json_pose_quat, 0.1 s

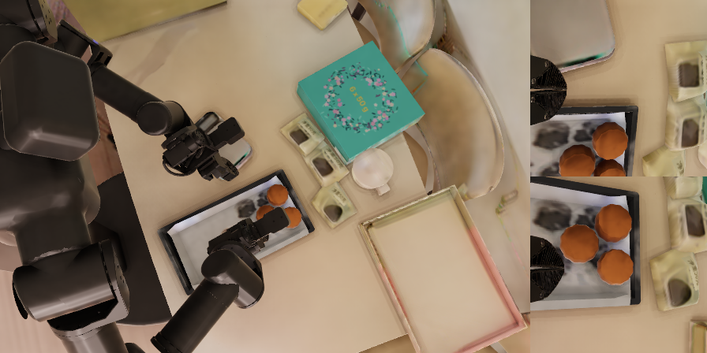R 333 -173 78, 37 13 -92, 15 -99 -8, 0. L 311 5 76, 41 -13 -90, 14 -97 20, 0. Camera 245 -356 1460, 10 23 -97, 94 -33 2
{"right": {"position": [0.333, -0.173, 0.078], "rotation": [0.052, -0.978, -0.067, -0.191], "gripper": 0.000}, "left": {"position": [0.311, 0.005, 0.076], "rotation": [0.087, 0.972, 0.089, 0.200], "gripper": 0.000}}

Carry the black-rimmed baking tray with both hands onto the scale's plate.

{"right": {"position": [0.333, -0.182, 0.077], "rotation": [0.047, -0.978, -0.064, -0.191], "gripper": 0.029}, "left": {"position": [0.308, -0.001, 0.076], "rotation": [0.088, 0.972, 0.086, 0.200], "gripper": 0.029}}
